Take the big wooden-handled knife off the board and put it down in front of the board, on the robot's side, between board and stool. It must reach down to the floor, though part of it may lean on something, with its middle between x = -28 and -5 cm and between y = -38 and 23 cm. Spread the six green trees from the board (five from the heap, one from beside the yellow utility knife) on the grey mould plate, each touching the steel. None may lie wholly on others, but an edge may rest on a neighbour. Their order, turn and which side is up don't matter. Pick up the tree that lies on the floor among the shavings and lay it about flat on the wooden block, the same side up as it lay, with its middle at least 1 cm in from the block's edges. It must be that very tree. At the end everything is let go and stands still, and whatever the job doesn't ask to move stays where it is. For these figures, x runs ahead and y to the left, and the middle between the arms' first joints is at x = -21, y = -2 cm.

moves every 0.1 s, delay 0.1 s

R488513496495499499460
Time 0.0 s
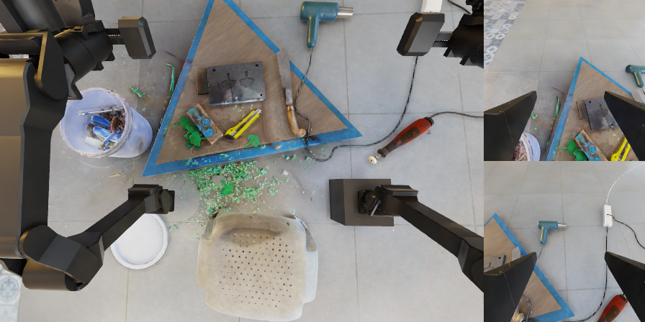C583 R589604327502567574600501496087 L433599330500562578600500499086

R477526492490499499460
R465540488485498498466
R460546486483497498488
R457548485482496498507
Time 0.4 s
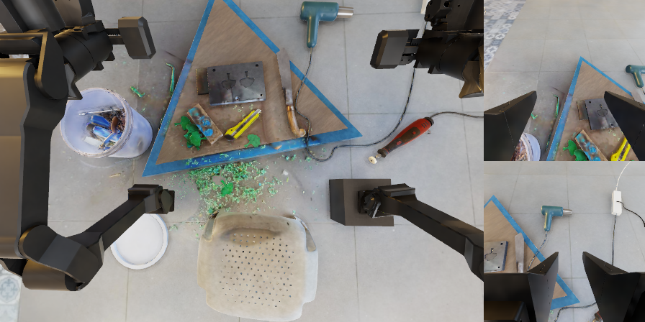C583 R578616324502577564600498500034 L433599330500562578600500499086

R459548485481497498500
R458548485482497498500
R457549484482497498500
R457548485482496499500
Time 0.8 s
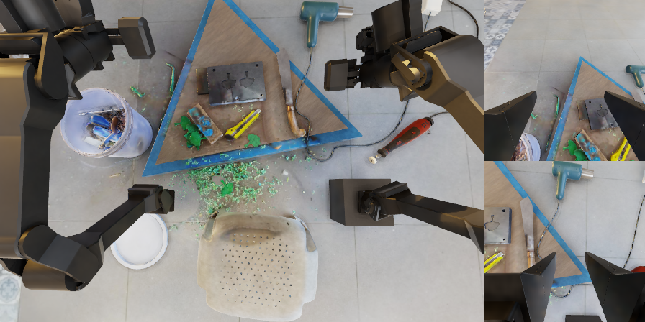C583 R561635317501591542600496506036 L433599330500562578600500499086

R457547485482496499500
R458548486482496500500
R460549486483496500500
R468549489484497500500
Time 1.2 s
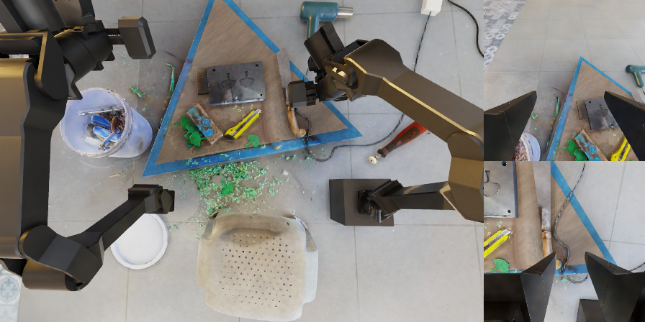C583 R544655311501598518599496512036 L433599330500562578600500499086

R476549491484497500500
R487538495488498500500
R495529498492498500500
R498514500497499500500
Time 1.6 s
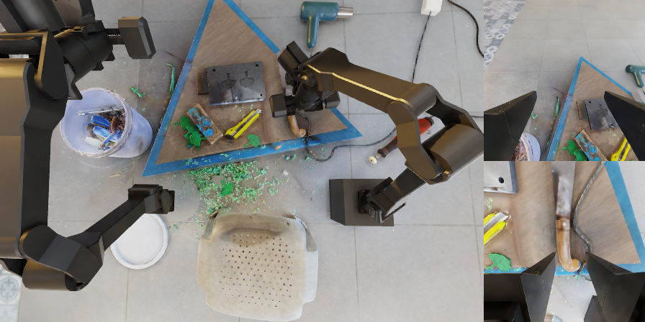C583 R536672307501600499599499516036 L433599330500562578600500499086

R499504500
hold
hold
hold
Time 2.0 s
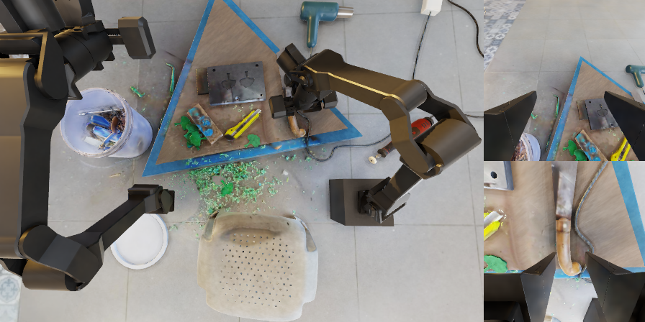C583 R536675307501600497599499517036 L433599330500562578600500499086

hold
R496511500499499501500
R492522500499497501500
R493526499
R496524499
R499520499
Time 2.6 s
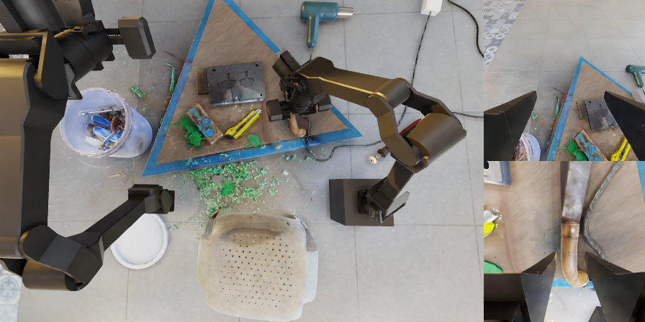C583 R534682307501600496598500519036 L433599330500562578600500499086

R499518500
R500510499500500500464
R500503500500500500464
R500500500500500500478
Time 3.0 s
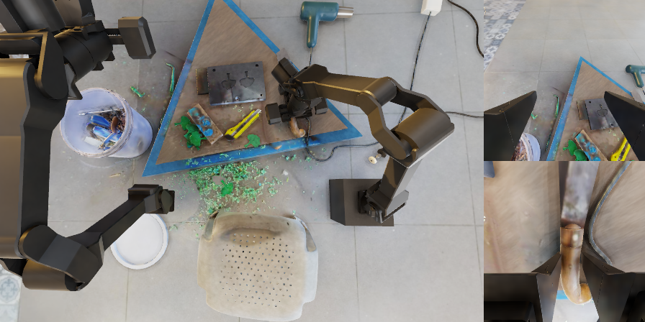C583 R534688307501600496598500519022 L433599330500562578600500499086

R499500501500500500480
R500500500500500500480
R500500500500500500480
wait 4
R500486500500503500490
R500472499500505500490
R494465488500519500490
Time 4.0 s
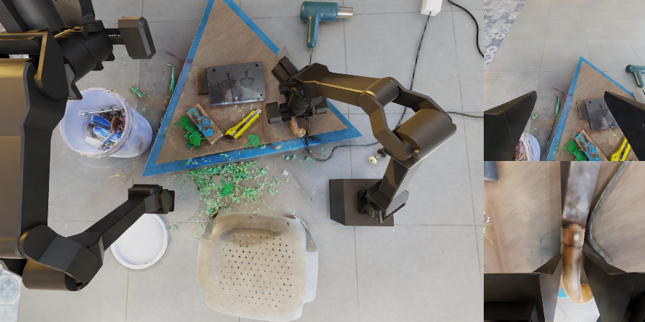C583 R534685307500600496599500517021 L433599330500562578600500499086

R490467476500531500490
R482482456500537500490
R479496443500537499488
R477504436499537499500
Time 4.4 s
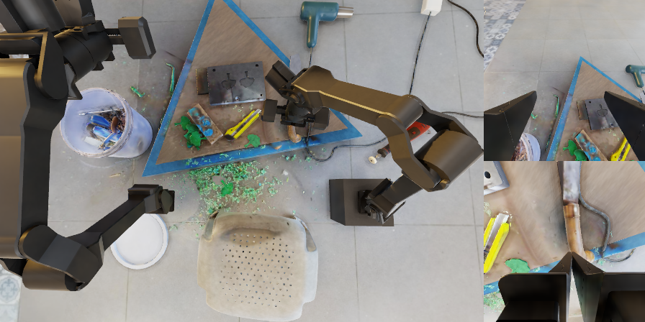C583 R529674295501600497597499476000 L433599330500562578600500499086

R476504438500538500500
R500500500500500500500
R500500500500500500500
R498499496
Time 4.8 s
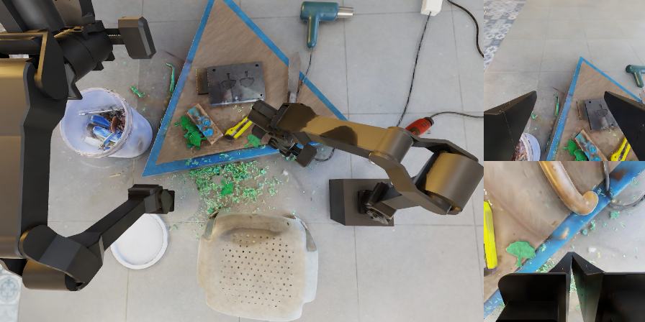C583 R524675282501600498587498450000 L433599330500562578600500499086

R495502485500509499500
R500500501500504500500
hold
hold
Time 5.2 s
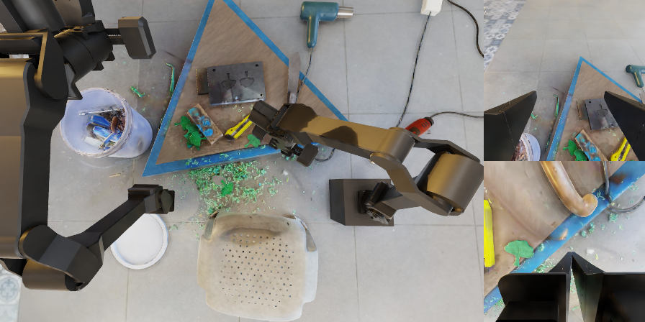C583 R523675279501600497584498446000 L433599330500562578600500499086

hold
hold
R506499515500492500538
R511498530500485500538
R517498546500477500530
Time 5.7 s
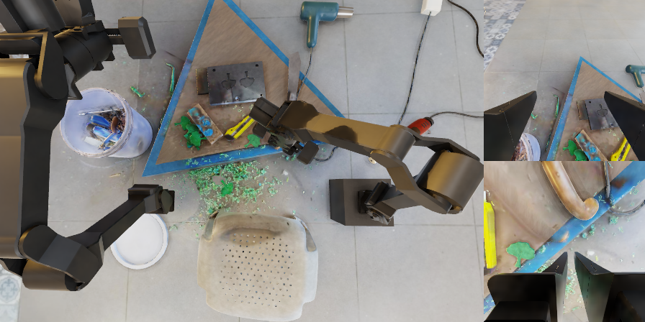C583 R524675282501600497587498451019 L433599330500562578600500499086

R520498552501473500508
R520498551501474500500
R517499546500477500500
R511506530500485500500
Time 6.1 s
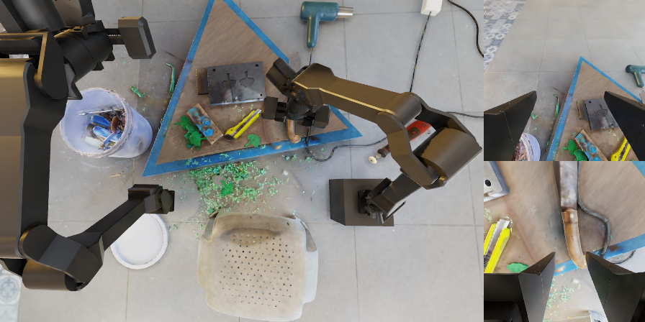C583 R531674302500600497599499484038 L433599330500562578600500499086

R507513518500490500500
R503511506500496499500
R501504502
hold
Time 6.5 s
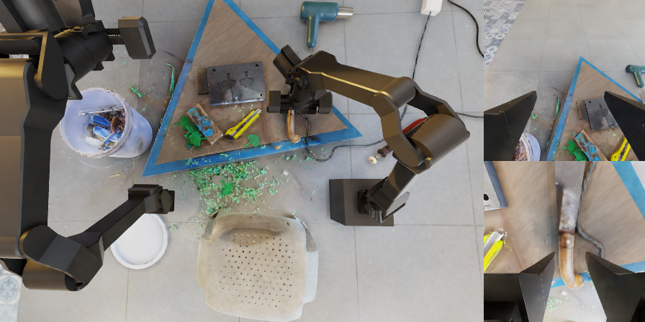C583 R534678309501600497600499495038 L433599330500562578600500499086

hold
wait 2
R499509500499499500500
R497516501499498501500
R497520501
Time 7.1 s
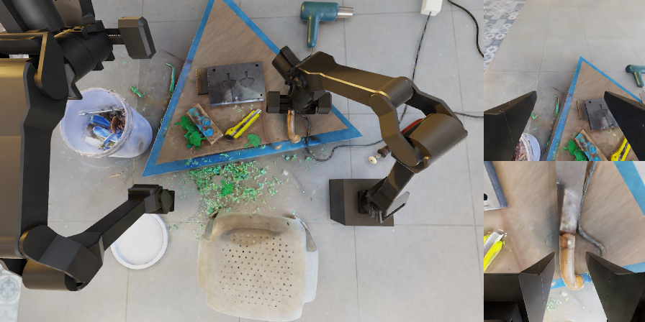C583 R534679309501600497600499496038 L433599330500562578600500499086

R498520500
R500517499
R500515500
R500508500500500500463
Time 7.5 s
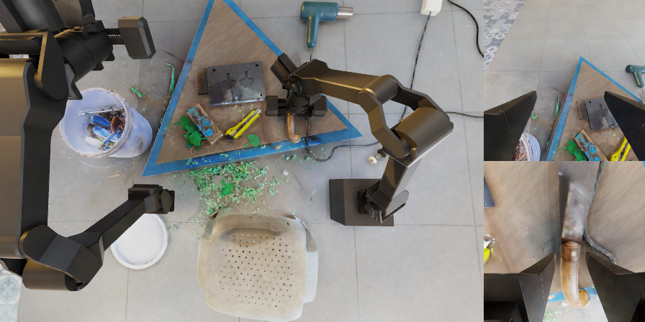C583 R533687309500600497600500497038 L433599330500562578600500499086

R501503499500500500463
R501500499500500500477
R501500499500500500480
R500500500500500500480
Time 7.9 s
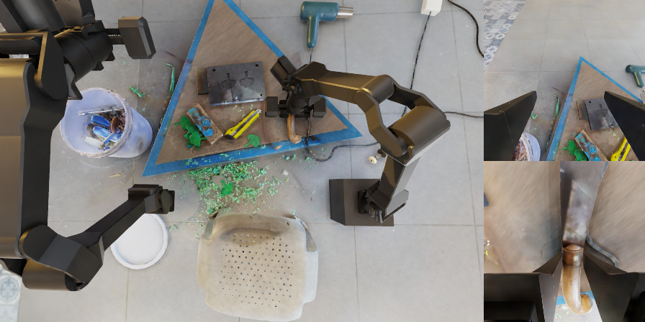C583 R533688309500600497600500497021 L433599330500562578600500499086

R500500500500500500480
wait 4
R500487500500502499490
R500474500500504499490
R496467488500516500490
R493466475500527500490
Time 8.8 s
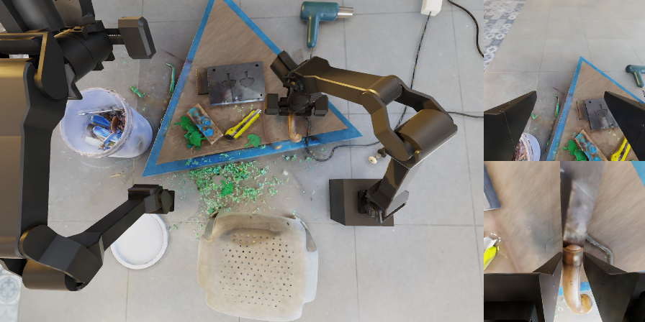C583 R533682308501600497600499492021 L433599330500562578600500499086

R488481456500532500490
R484495444500532500490
R483504437499531500490
R483503438500531500490
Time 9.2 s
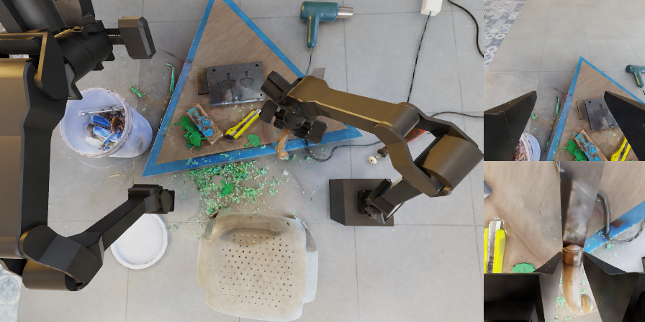C583 R528675290501600497587498451021 L433599330500562578600500499086

R484503438500531499490
R483503438500531499490
R485515445500534500490
R487526452500536500490
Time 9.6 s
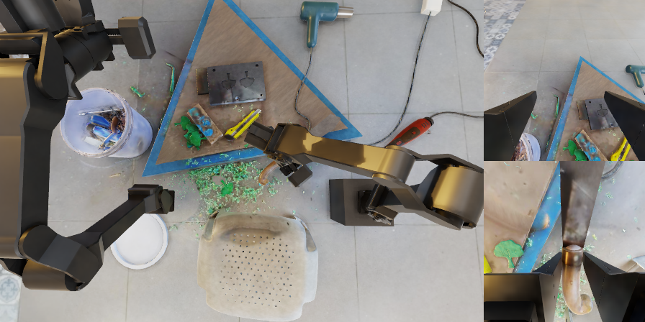C583 R521676266502600498559497419021 L433599330500562578600500499086

R494540472500529500490
R497548489500521500490
R500541499501510500490
R500530500
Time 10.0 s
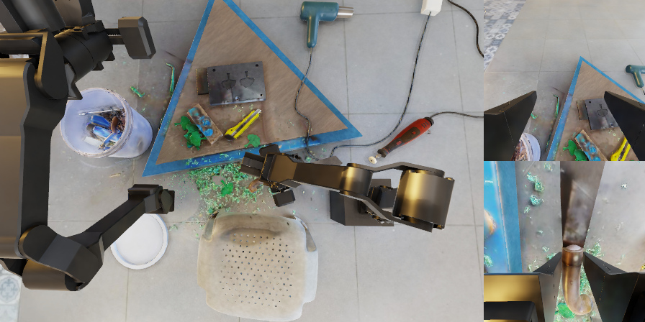C583 R519692256502600499526498403021 L433599330500562578600500499086

R501515500
R500505500
hold
hold
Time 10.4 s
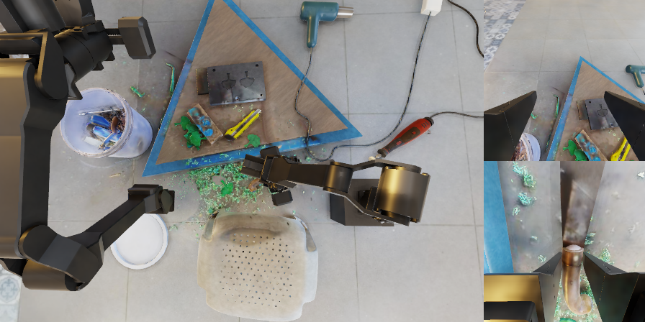C583 R519698256502600499524499403021 L433599330500562578600500499086

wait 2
R499502500
R500503500
R500504500
R500504500
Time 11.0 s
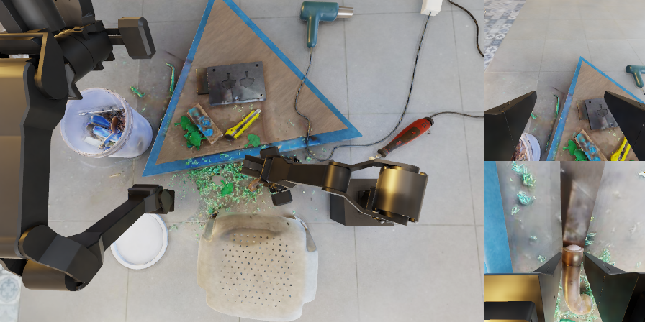C583 R519698256502600499524499403021 L433599330500562578600500499086

R500503500
R501502500
R500503500
R500503500
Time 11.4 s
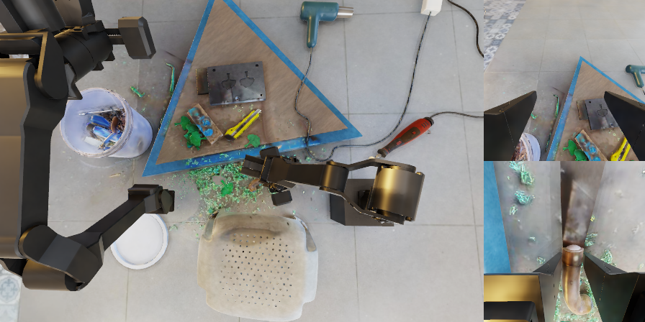C583 R519699256502600499524499403021 L433599330500562578600500499086

R500500500
R500500500
hold
hold
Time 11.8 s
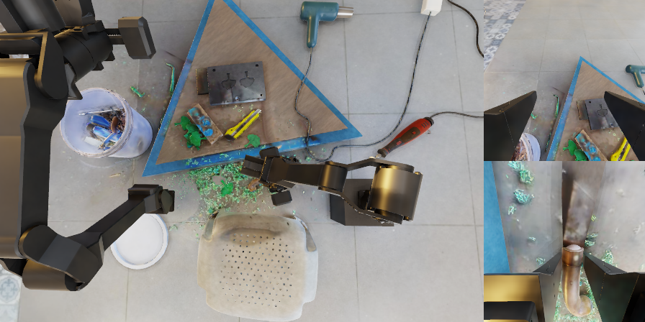C583 R519700256502600499524499403021 L433599330500562578600500499086

R500500500500500500524 L504514491495502503471
R500499500500500500524 L508528482490504506471
R500499500500500500522 L512542472486506508484
R500499500 L512549467484508510506
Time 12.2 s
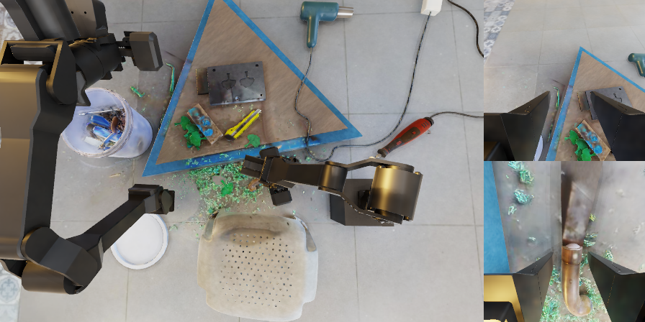C583 R519700256502600499524499403044 L435607325500569572600505495054

R501486500 L514552465482509510500
R501473500 L514552465482509509500
R501457501502495499540 L514551465482510508500
R502449501503489498540 L514552465482510508500
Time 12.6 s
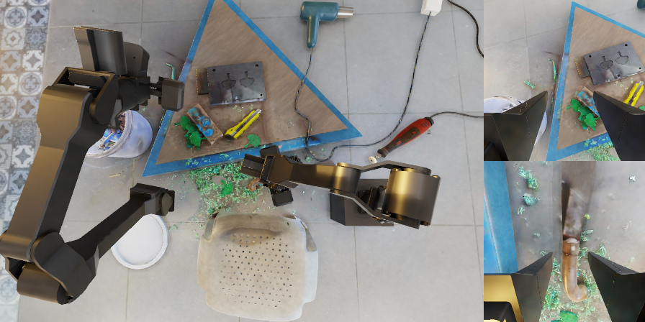C583 R519692256502600500525499403051 L441628311498585553597515480057

R510443507504484498529 L514552466482511507500
R521442511504483497507 L513552466482510506500
R534451519504483496500 L512553467482510505500
R543461524504483495500 L512554469483511505500
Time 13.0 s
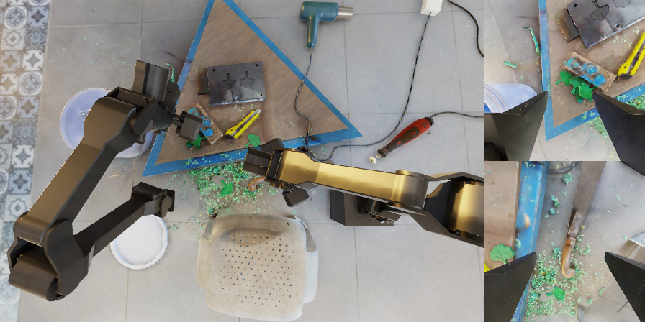C583 R524670260505600505545503411087 L446649297495595531591517462057

R550470528504483496500 L509553476483511504500
R553474529504484496500 L507550483483511503500
R553476529503485495500 L504538491488507502500
R552475530503485495500 L502528497493505501500
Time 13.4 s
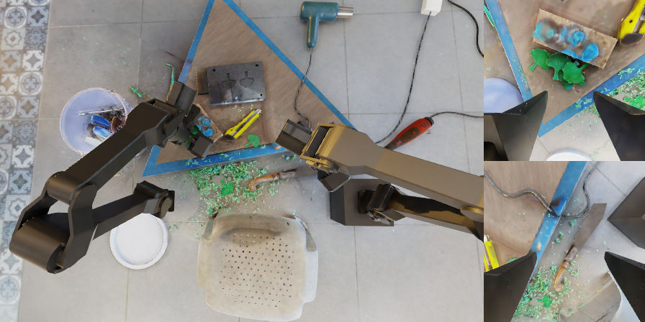C583 R543658271508599511564504423086 L449669288493599509584511446057

R553476529503484495500 L500514500497502500500
R553476529503484495500 L500504500
R549477527503486495500
R544479525502487495500
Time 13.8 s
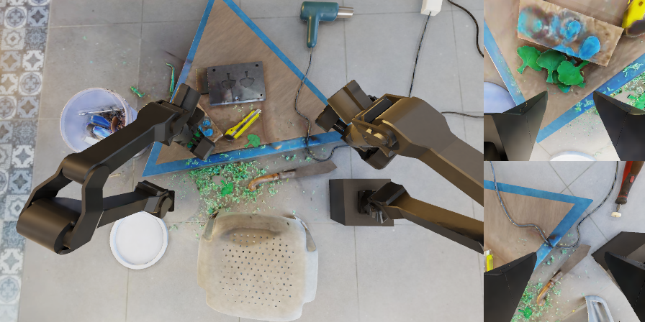C583 R564648283511598516579502439086 L449674287493600505582509443057

R533484518502490496500
R524488513501492497500
R511494506501496499500
R504498502
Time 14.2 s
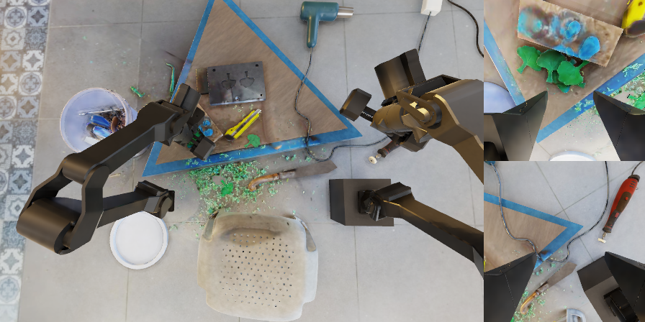C583 R576642289512597520586499449086 L449674287493600505582509443057

hold
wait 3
L501512502504500506500
L503523506508501511500
L502525504506501509500
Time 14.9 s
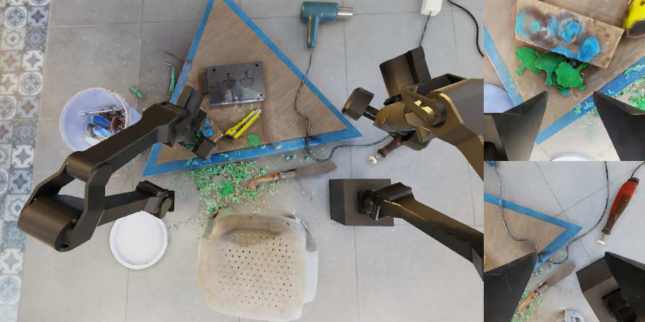C583 R577642290512597520587500450086 L450677288489599509581514443057

L500520502502500503500
L500511500
L500504499
hold
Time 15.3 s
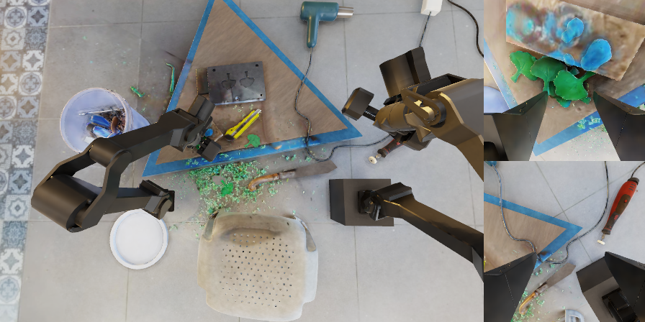C583 R577642290512597520587500450086 L450684289484598512580520444057

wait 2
L499502499
L498503499499502500500
L498505499
L499503499
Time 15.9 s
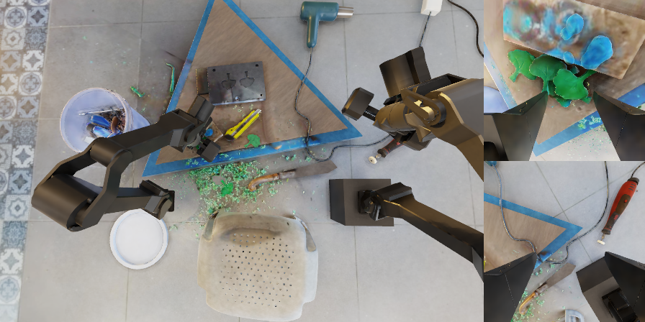C583 R577642290512597520587500450086 L450684288484598512579520443057

L499504499
L500504500
L500505499
L500503500
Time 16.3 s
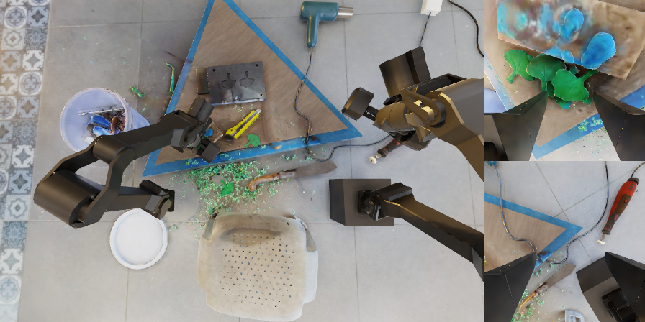C583 R577642290512597520587500450086 L450686288484598512579520442057

L500503500
L500503500
L500503499
L500502500
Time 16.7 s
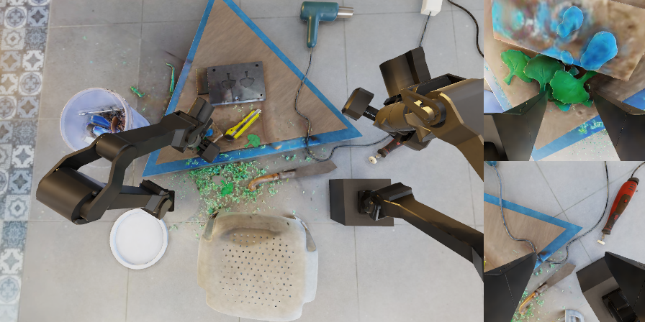C583 R577642290512597520587500450086 L450687288484598512579520442057

L500502500
L499503500
L499503500
L500500500
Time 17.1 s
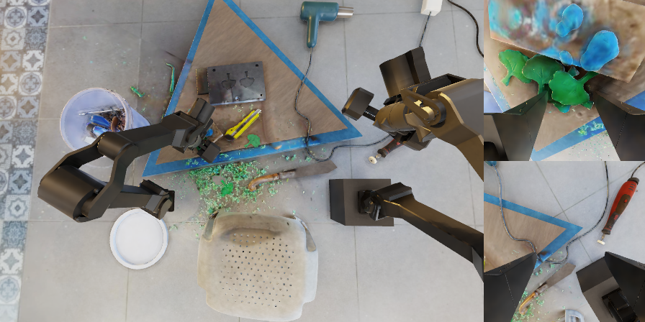C583 R577642290512597520587500450086 L450688288484598512579520442057

hold
L500500500
L500499500
hold
L500500501500500500495
L500501501501500500495
L500500501501500500491
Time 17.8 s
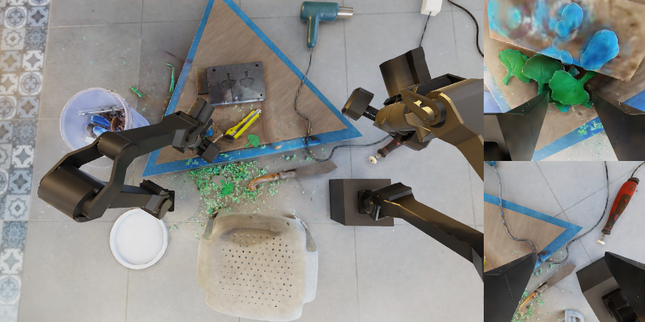C583 R577642290512597520587500450086 L450688288484598512579520442052

L500500499500500500491
L499500499499500500495
L500500500500500500491
L500500501500500500495
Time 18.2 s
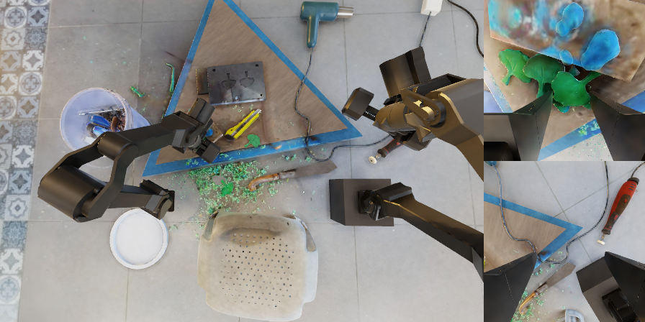C583 R577642290512597520587500450086 L450688288484598512579520442045

L500500500500500500495
L500500500500500500491
L500500500500500500495
L500500500500500500495
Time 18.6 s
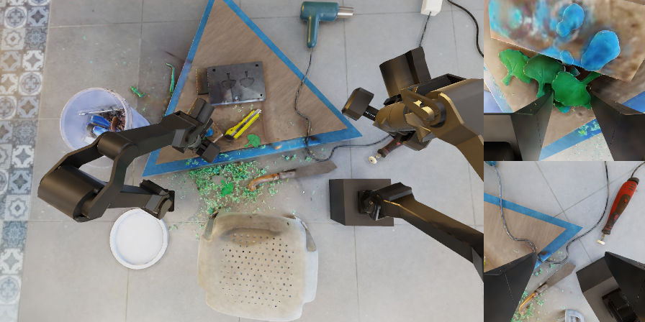C583 R577642290512597520587500450086 L450688288484598512579520442043

L497487497499500499495
L494473494499500498506
L499467508498500497500
L507468523498500497500
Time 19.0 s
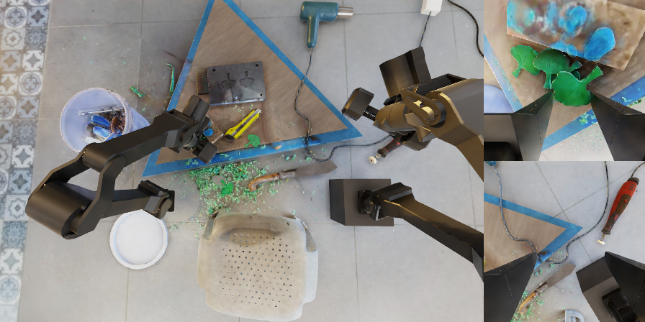C583 R577642290512597520587500450086 L448681287485598510580518442043

L516480547498500496500
L520493560497500496500
L521499568498500496500
L521499566497500496500
